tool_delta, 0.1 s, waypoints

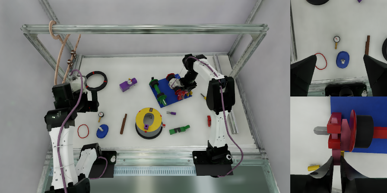R 231 892 562, -20 97 -14, -38 5 92, 13. L -300 698 381, 5 67 74, 100 0 -7, 89. Camera 969, -3 86 51, 100 4 0

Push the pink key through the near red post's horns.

R495530493488497495487 L500500500500500499501
